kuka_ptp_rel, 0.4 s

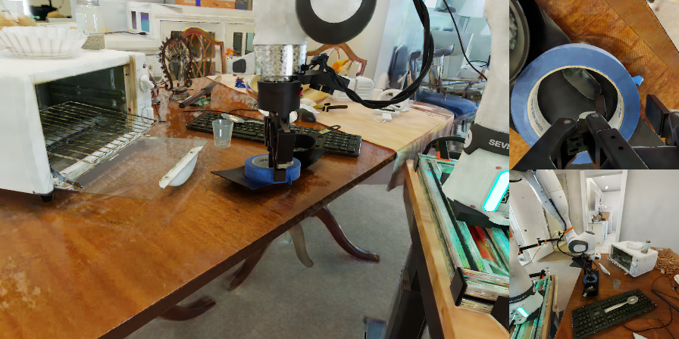R joints 17 6 -1 -154 13 156 -24, 372 112 40, -9 8 -99, -44 89 11, 40. Camera 255 670 307, 25 -87 -42, -95 -31 6

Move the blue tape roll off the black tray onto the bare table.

PTP_REL {A1 0.05, A2 0.11, A3 0.02, A4 -0.01, A5 0.07, A6 0.11, A7 -0.06}
GRIP(35.5)
